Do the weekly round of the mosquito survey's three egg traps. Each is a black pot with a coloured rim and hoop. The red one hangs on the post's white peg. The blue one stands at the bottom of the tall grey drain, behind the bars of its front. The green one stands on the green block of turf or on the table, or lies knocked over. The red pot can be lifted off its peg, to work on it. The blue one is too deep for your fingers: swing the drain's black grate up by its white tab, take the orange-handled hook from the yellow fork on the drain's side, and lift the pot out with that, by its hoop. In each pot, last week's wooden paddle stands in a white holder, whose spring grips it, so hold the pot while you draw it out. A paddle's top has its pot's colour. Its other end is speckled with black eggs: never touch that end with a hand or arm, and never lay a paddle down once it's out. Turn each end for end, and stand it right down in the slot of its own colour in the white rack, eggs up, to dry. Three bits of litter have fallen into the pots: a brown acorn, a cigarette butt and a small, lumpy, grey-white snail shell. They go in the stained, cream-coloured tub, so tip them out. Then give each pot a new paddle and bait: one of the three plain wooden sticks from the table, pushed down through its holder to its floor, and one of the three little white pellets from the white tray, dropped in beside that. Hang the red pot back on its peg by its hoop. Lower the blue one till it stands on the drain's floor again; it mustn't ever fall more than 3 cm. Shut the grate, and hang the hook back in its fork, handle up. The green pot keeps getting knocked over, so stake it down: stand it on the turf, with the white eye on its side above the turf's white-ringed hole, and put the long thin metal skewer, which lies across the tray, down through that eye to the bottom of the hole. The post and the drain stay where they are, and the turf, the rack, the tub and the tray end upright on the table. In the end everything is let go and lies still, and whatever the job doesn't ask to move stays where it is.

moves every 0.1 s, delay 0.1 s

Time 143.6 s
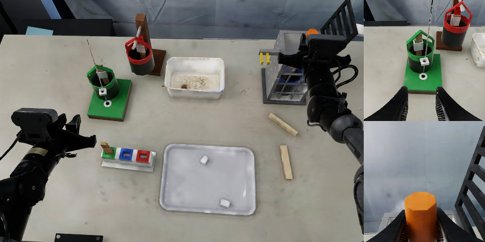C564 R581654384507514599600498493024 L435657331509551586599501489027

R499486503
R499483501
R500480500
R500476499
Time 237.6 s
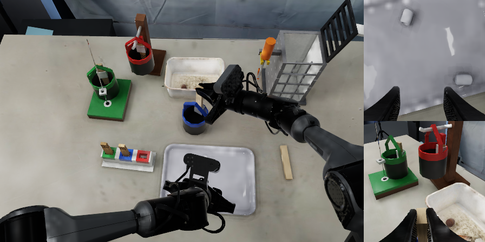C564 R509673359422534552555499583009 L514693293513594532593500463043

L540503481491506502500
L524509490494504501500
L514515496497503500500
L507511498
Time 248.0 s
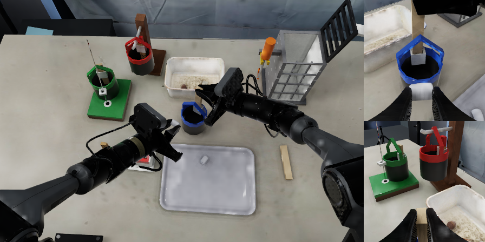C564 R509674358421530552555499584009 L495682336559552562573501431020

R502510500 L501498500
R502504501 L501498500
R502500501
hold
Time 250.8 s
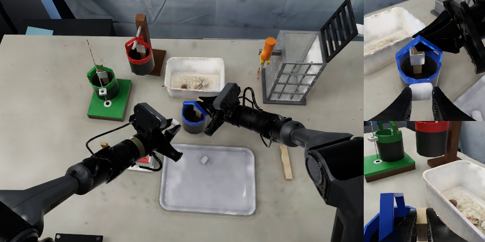C564 R510691359421531553555498583009 L495682336559551563572501431021

R499502497
R499502497
R499502497
R499502497
R499502497
R499502497
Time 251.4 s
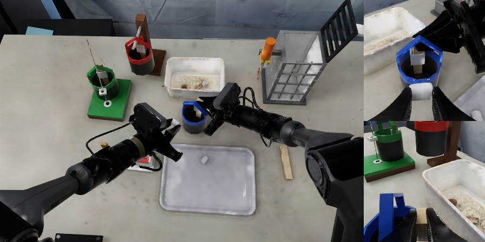C564 R510691359421532553556499583009 L495682336559551563572501431021

R499502498
R499501498
R499501499
R499502499
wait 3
R500497499500500500514
R500494499500500500506
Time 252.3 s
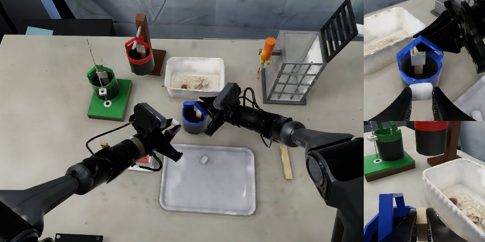C564 R510691359422532553556499583011 L495682336559551563572501431021

R500494499
R498489501
R507479496503500502500
R518471490503500502500
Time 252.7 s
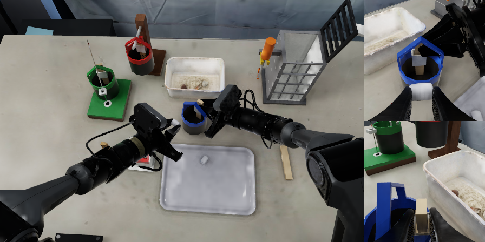C564 R511693357422536552556500583015 L495682336559551563572501431021

R528464488503501503528
R536461491504502503528
R543457503506506506515
R548453512508509508500
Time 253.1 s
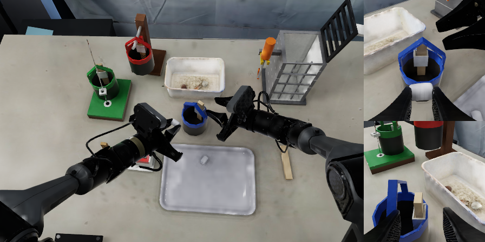C564 R522685353425536555559499581042 L495682336559551563572501431021

R554449521509513509500
R558447525509515510500
R559447525510515510500
R559448524510515509500
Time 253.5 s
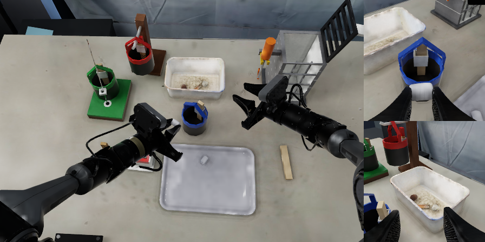C564 R542672359433527569572499569042 L495682336559551563572501431021

R551451522510513508500
R544453521510511507500
R531458519509508506500
R523463518508506506500
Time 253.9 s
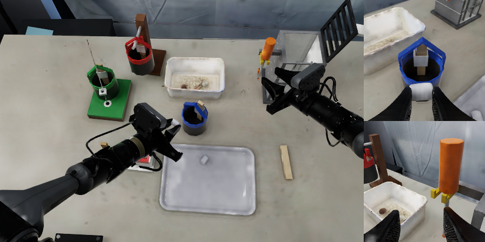C564 R558664365443521580581500558042 L495682336559551563572501431021

R508471518507503505500
R499478520507502503500
R497483516506501503500
R498488511504501502500
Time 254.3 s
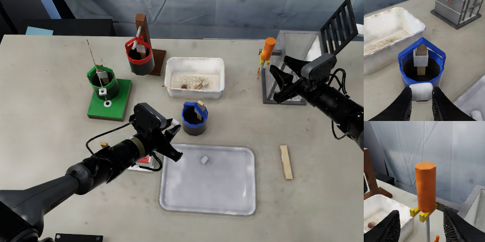C564 R560659369445517582583501555042 L495682336559551563572501431021

R500488507504500501500
R500487506504500501500
R500487505504500501500
R500488505504500501500
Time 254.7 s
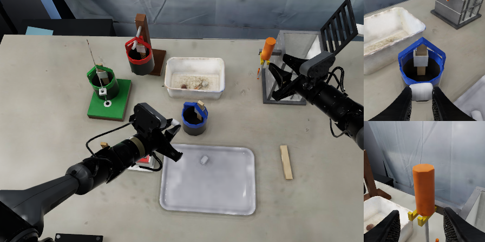C564 R560659370446517582583500555042 L495682336559551563572501431021

R500488505504500501500
R500487504504500501500
R500487505504500501500
R499487504504499501500
R499487504505499502500
R499487504505499502500
R499487504505499501500
R499487504504499502500
R499486504505499502500
R499486504505499502500
R498486504505499501500
R498486504505499502500
R499486504505499502500
R499486504505499502500
R493487513505499501500 L508507511500503500500
R486488523505498501500 L517513522500507500500
R484489526504498501500 L522516527500508500500
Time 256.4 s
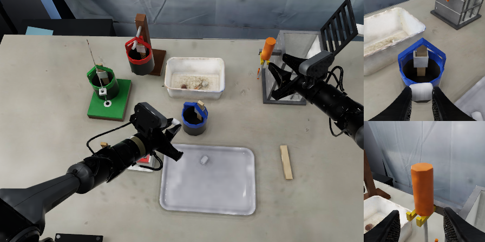C564 R558660372445517582583500556042 L497683339560551561571501430021

R486490525504499502500 L522517526500508500500
R488490522504500502500 L519515521500505500500
R489490521504500502500 L516514518500503500500
R493489515504500502500 L514512516
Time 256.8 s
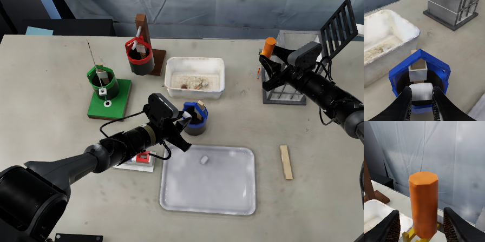C564 R554661379444517581582499557042 L504688346564551557566501425021

R496489510503500502500 L514512515
R499489506503501502460 L510508510
R499489505503501502460 L507505505
R499489505503500502473 L504503502
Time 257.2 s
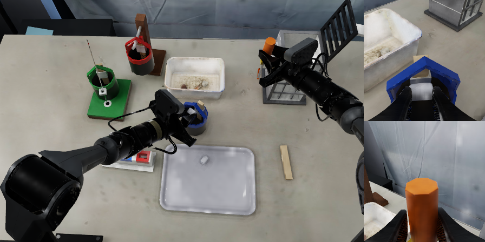C564 R553661380444517581583499556024 L506691349564551557566501425020

R499489504503500502477 L503502501
R499489504503500502477 L503503501
R499489504503500502477 L503503501
R499489504503500502490 L503503501
R499489504504500502490 L503503501
R499489504504500502490 L503503501
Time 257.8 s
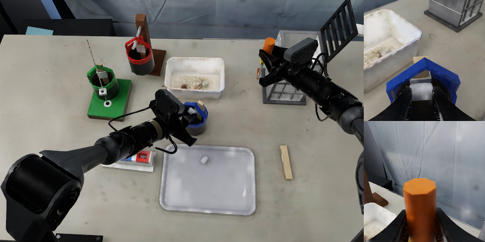C564 R553661380445517581583499556024 L507691349564551557566501425020

R499489504504500502490 L503502501
R499489504503500502490 L502501501
R499489504503500502490
R499489504503499502490
R499489504504499502490
R499489504504500502490
R499489504504499501490
R499489504503499502490
R499489504503500502490
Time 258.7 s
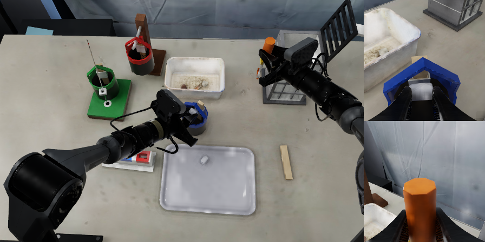C564 R553661380445517582583500556024 L507691349565551557566501425020

R498489503504499502490
R499489503504499501490
R499489504504500501490
R499489504503499502490
R499489503503499502490
R499489504504500502490 L500500500500500500514
R498489503504499501490 L500500500500500500510
R499489503504499501490
R499489504503500502490
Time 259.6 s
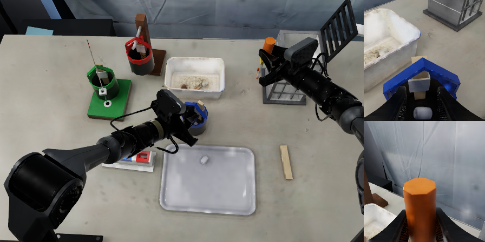C564 R553661380445517582583500556024 L507691349565551557566501425031

R499489503503499502490
R499489503504499501490
R499489504504500501490
R498489503504499501490
R499490503503499502490
R499489504503500502490
R499489503504499501490
R499490503504499501490
R499489504504500501490
R498489503503499502490
R499489503503499502490
R499489504504500502490
R499489503504499501490
R499490503504499501490
R499489504503500502490
R498489503503499502490
R499489503504499502490
R499489504504500501490 L490493490
R498489503504499501490 L481486481
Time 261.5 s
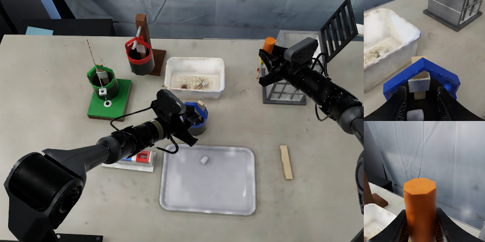C564 R553661380445517582583500556024 L507691349565551557566501425031

R499489503503499502490 L475482476499499501500
R499489504503500502490 L472482478497497501500
R499489503504499501490 L471490488493492504540
R499489503504499501490 L471498498490487506540
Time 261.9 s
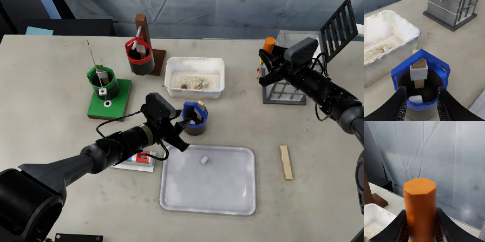C564 R553661380445517582583500556024 L500685343563552557567500426044

R499489504504500501490 L466503509487478509540
R498489503504499502490 L462503518485471510536
R499489503503499502490 L460499524487466509523
R499489504503500502490 L460495526488463508508
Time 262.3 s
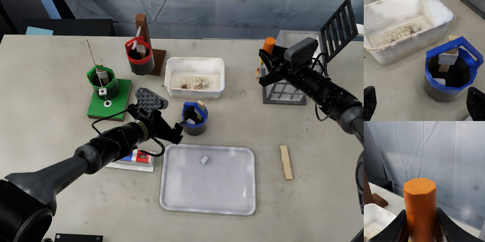C564 R553661380445517582583500556024 L489686349540566563585499447098

R499489503504499501490 L460492535494459506500
R499489503504499501490 L460493543498457507500
R499489504504499501490 L463490550506458505500
R498489503504499502490 L467485553512460504500
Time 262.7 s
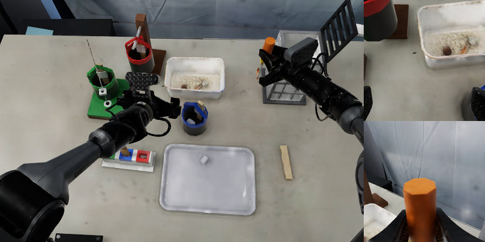C564 R553661380445517582583500556024 L479684363506570571599503489099

R498489503504499502490 L473482548516465502500
R498489503504499501490 L478480542518470501500
R498489503503499502490 L483483530516478500500
R499490503503499502490 L487485522514484501500
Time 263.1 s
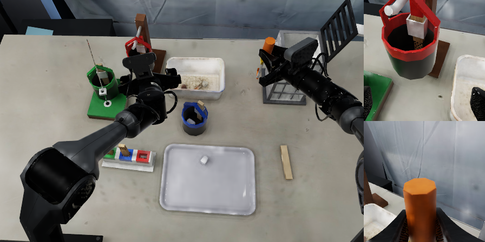C564 R553661380445517582583500556024 L473679378481558580598501522099

R499489503504499502490 L490489512509490501500
R498489503504499501490 L492492505505494502500
R498489503504499501490 L494494501503497502500
R498489503504499502490 L494495500502498502500
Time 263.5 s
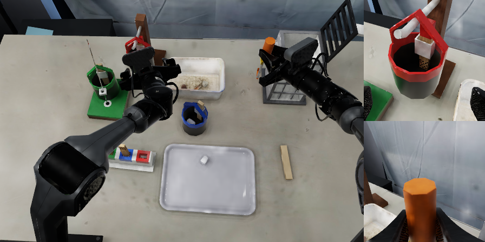C564 R553661380445517582583500556024 L472678381477553582596498528099

R499489503503499502490 L494495500502498502500
R499489503503499502490 L494496500501498502500
R498489503504499501490 L494496500501498502500
R498489503504499501490 L494496500502498502500
R498489503504499501490 L494496500502498502500
R498489503503499502490 L494496500501498502500
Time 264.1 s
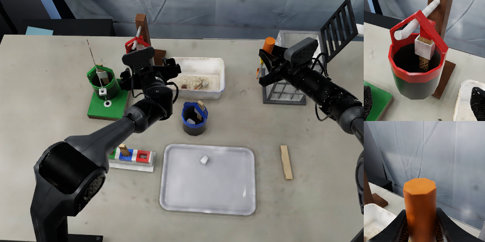C564 R553661380445517582583500556024 L472677382477553582596498528099

R499489503503499502490 L494496500501498502500
R499490503503499502490 L494496500501498503500
R498490503503499501490 L494496499501498502500
R498490502503499501490 L491503511501497502500
R498490502503499501490 L487511522501496503500
R498490502503499501490 L485514526501496503500
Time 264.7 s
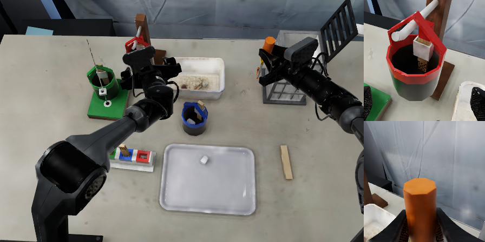C564 R553661381445517582583500556024 L473679384476552582596498529099

R498490502503499501490 L483513526501497503500
R499490502503499501490 L484510524501499503500
R499490502503499501490 L486507524
R498491502503499501490 L486506522
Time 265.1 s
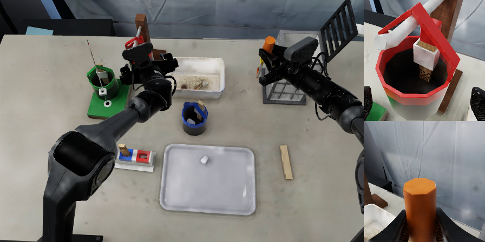C564 R553661381445517582583499556024 L469685392474553581595498531099

R498491502503499501490 L487506520
R498491502503499501490 L489502513
R499491502503500501490 L492499507
R499491502503500501490 L494496503501499502460
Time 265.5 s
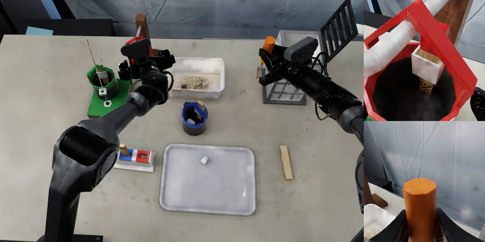C564 R553661381445517582583499556024 L467688397475553581595499531099

R499491502503500502490 L495495502501499502460
R499491502503500502490 L494495502501499502465
R500491502503500502490 L494495501501499502476
R500491502503500502490 L495495501501499502476
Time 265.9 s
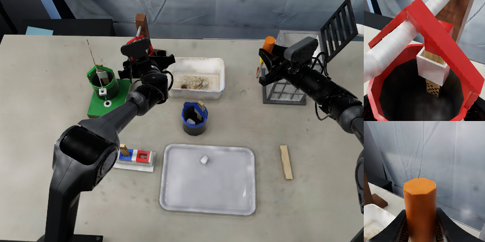C564 R553661381445517582583499556024 L467688397475553581595499531075

R499491502503500501490 L495495501501499502476
R499491502503500501490 L494495501
R500491502503500502490 L495495501
R500491502503500502490 L495495501
R500491502503500502490 L495495501
R499491502503500502490 L495495501
R499491502503500502490 L495495501
R499492501 L495496501
R499492501 L495496501
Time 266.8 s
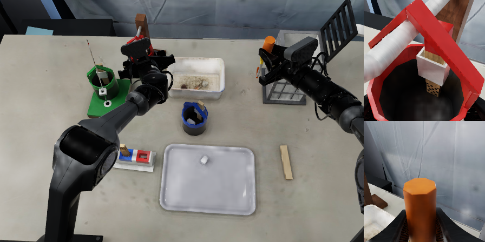C564 R553661381445516582583500556024 L467688397475553581595499530075

R499492501 L495496501
R499492501 L495496501
R499492501 L495496501
R499492501 L496496501
R500492501 L496496500
R499494500 L497497500
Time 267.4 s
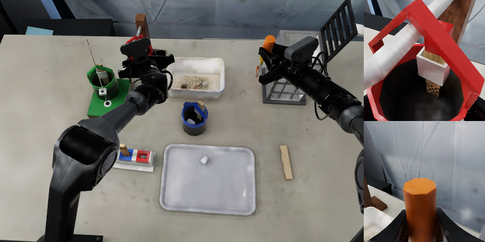C564 R553659381445514582583500556024 L467687398474552581595500531075

R499497500 L498498500
R499498500 L498498500
R499498499 L498498500
L498498500
L498498500
L499498500
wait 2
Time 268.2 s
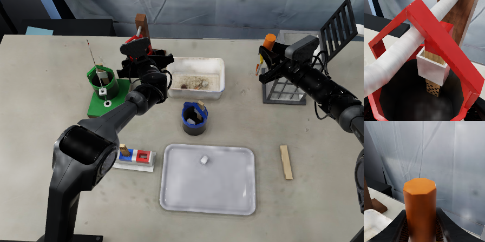C564 R553659382445514582583500556024 L466687398473552581595500531075

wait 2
R500491499 L500499498499500501490
R500484499 L499500496496500501490
R500477499 L499500493494500502490
R500474499 L499499491492500502490
R500480492 L498499489492499503490
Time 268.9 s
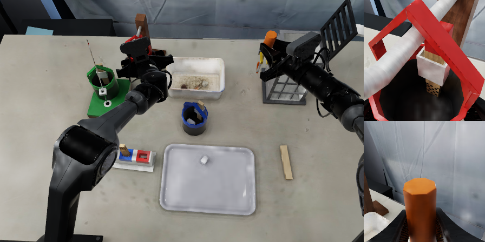C564 R553654381444513582583499556024 L466687397472555579595505531075

R500487485 L498498488491499503490
R500495479 L499497488491499502490
R500501476 L500497488491499501490
R496500476499501500490 L501496488492499500490
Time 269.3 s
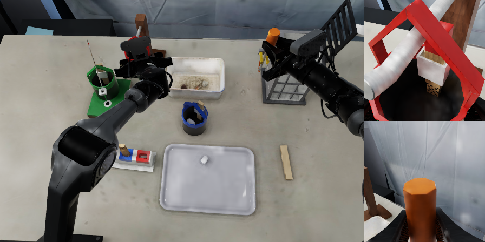C564 R553650376444513582583499556024 L464687394468560573594514530075

R493495476502502500490 L502496489492499500490
R487488471504506501490 L502495489492500499490
R482484466506510501490 L503494489492500499490
R484489461504513501490 L503494489492500499490
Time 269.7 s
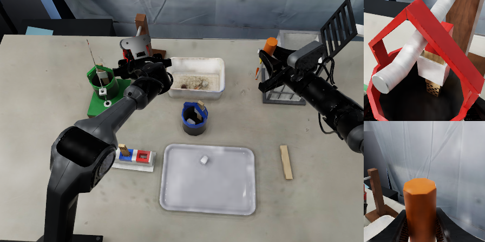C564 R547645366447508584585497553024 L463687391466566567594518530075

R488496458502514500490 L503493490492500499490
R493507456497514500490 L503493490492501499490
R495515454495512499490 L503492491493501499490
R495520457493510499490 L503493494496501499490
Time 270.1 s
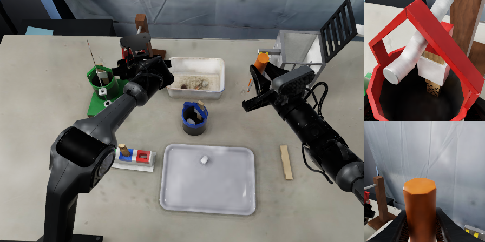C564 R542643351459506591591496541024 L463686388464572560593523528075

R495523460492508498490 L503494497
R493521469492506498490 L503495499
R493518476493504499490 L503495500
R491514483494502499490 L504495500
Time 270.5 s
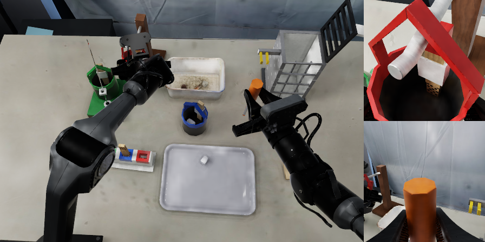C564 R539648339466512593594498535024 L463686387464573558593524528075

R490511487495502499490 L504495500
R486507492496502500490 L504495500
R482504495497502500490 L504495500
R469496504499504501490 L504495500
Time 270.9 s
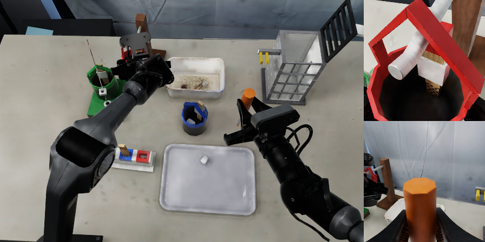C564 R534650336467515593594500533024 L463686387464573558593524528075

R457490511501507502490 L503496500
R443491516502511501490 L503497500
R436496517501515501490 L502499500
R438507511499515498490
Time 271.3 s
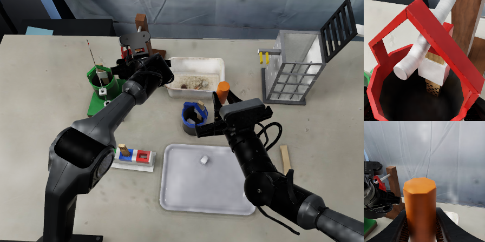C564 R516646341475512596597502525024 L463685387465573559593523528075

R444517504497515497490 L502499500
R461524501496512496490
R475527501496509496490
R491526505498505497490 L502499500
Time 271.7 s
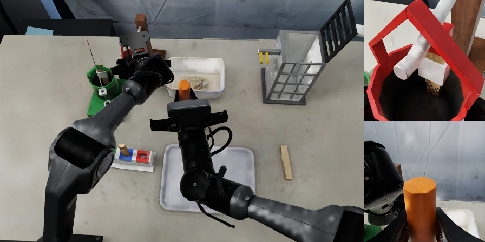C564 R500652342489516598599500511024 L463685387465573559593523528075

R500523509 L502499500
R502515507
R502508505
R501505503
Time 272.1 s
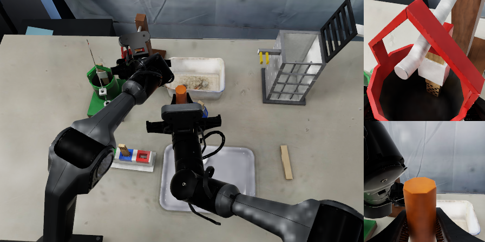C564 R500657343492517598600500508024 L463684387465573559593522528075

R501504503
R501505503
R501505503
R501505503
R501505503
R501505503
R501504502
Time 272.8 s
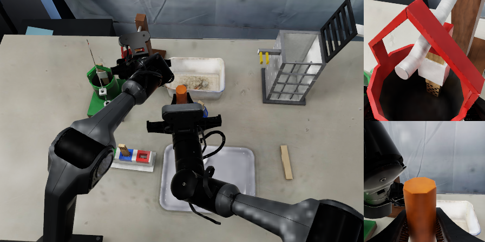C564 R500658343492517598600499508024 L463684387465573559593522528075

R500503502
R500503502
R500503502
R500502502
R500502502
R500502502
R500502502
R500502502
R500502501
hold
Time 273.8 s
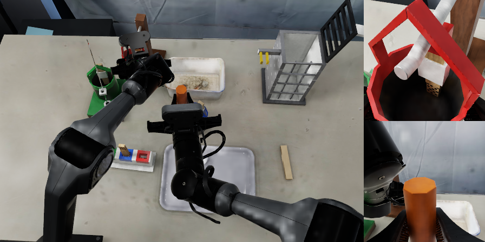C564 R500658343492517598600499508024 L463684387465573559593522528075

hold
hold
R504503504
R507504508501500500490
R508504510
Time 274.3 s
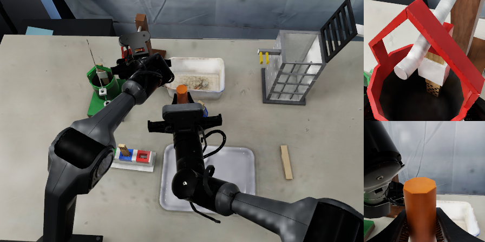C564 R502658345492516598600498508024 L463684387465573559593522528075

R507503510
R505502510
R504502509
R505502509
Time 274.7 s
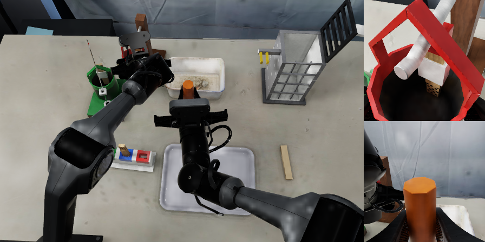C564 R505658348493515599600498507024 L463684387465573559593522528075

R505502509
R504499508
R503495506
R501491503
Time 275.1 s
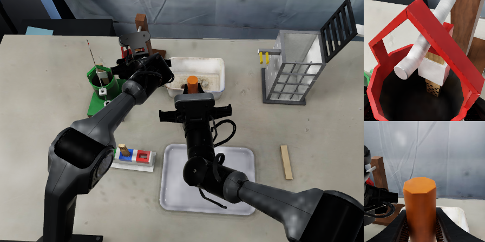C564 R507659351493516599600498507024 L463684387465573559593522528075

R499485501
R499481500
R499478500
R499478500
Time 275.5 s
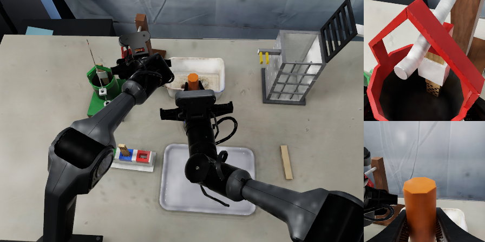C564 R507656351492516598600497508024 L463684387465573559593522528075

R499478500
R499480500
R499481500
R499480500
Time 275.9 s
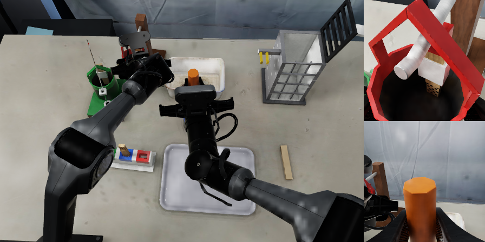C564 R507654352493517598600496508024 L463684387465573559593522528075

R499476499
R498475499501499503490
R498475499501499503490
R498479499501499503490
